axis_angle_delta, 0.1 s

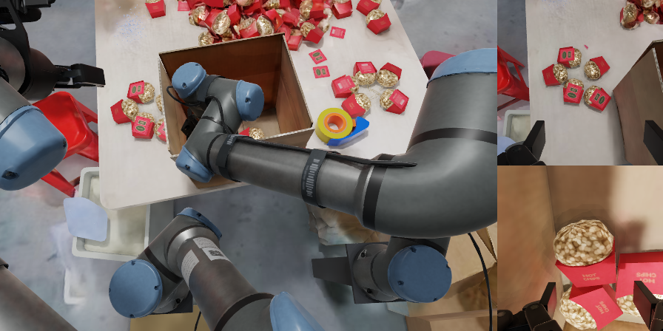R 364 73 94, -16 -31 -94, 97 11 -20, 71. L 372 363 435, 49 0 -87, 2 -100 1, 87. Camera 39 54 879, 33 0 -94, -5 -100 -1

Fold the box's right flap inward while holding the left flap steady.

right position: 0.7 -0.4 1.5; rotation: 0.95 0.24 -0.21 2.4; gripper: 7.1
